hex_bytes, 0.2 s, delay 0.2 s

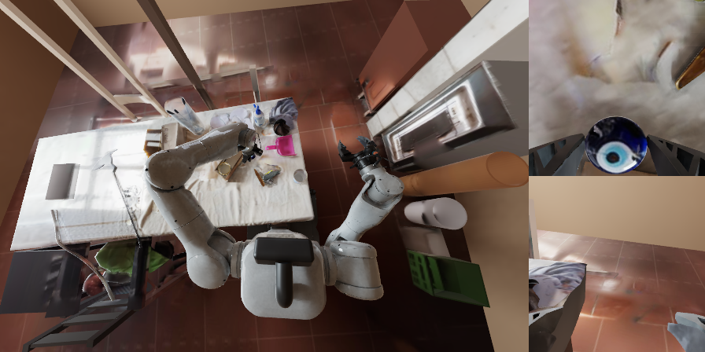R 327 651 303, -22 29 93, 97 -1 23, 79. L -147 803 307, -1 100 2, -39 2 -92, 41. Camera 870, -9 97 22, 100 9 0

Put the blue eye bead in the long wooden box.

8008008008008008000007567D77F97FE7FF7679E2
